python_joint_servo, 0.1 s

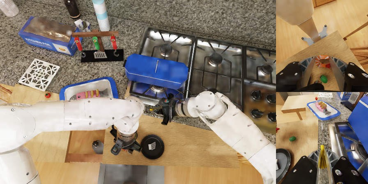R joints 26 -24 -39 -103 63 17 44, 424 -125 53, 15 65 -75, 97 -23 0, 11. L joints -31 -75 30 -105 -24 -47 -67, 242 4 48, -29 9 -95, 49 87 -6, 38. Camera 174 -56 849, 40 2 -92, 5 -100 0
right.servo_j([0.454, -0.426, -0.685, -1.798, 1.104, 0.305, 0.766])
right.gripper.move(0.011)
left.servo_j([-0.541, -1.307, 0.517, -1.837, -0.425, -0.812, -1.167])
left.gripper.move(0.038)

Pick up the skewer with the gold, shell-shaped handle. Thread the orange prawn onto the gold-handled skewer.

right.servo_j([0.392, -0.538, -0.651, -1.709, 1.166, 0.236, 0.758])
right.gripper.move(0.000)
left.servo_j([-0.520, -1.173, 0.488, -1.898, -0.354, -0.757, -1.148])
left.gripper.move(0.027)
